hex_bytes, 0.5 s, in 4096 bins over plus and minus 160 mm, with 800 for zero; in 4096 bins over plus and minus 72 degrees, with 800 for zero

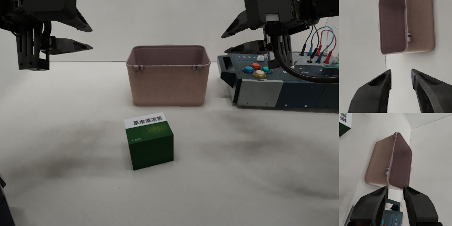R 121 134 423, -62 52 59, -16 -82 55, 25. L -161 106 380, 46 51 73, -6 83 -55, 26. Camera 327, -1 59 81, 100 1 0

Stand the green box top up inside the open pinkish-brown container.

B4454E99E92FAC8494A71A18BCB850654996AF7A4F
